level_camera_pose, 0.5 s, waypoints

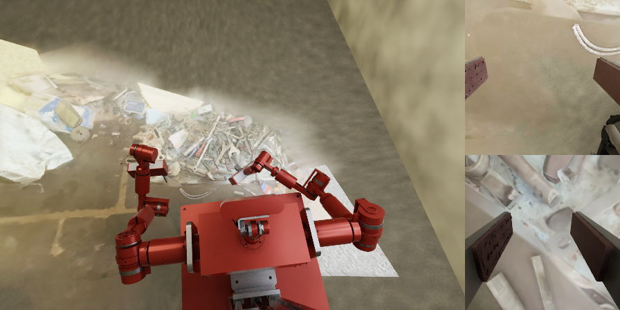R -13 1341 550, -33 91 25, 76 10 65, 50. L -411 1173 457, -1 100 -5, 100 1 9, 94. Camera 1395, -2 89 45, 100 2 0
R497835388467591525576510565050 L397793364499600495600501509094

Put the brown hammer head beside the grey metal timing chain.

R487834405471583548591508541050 L397793364499600495600501510094
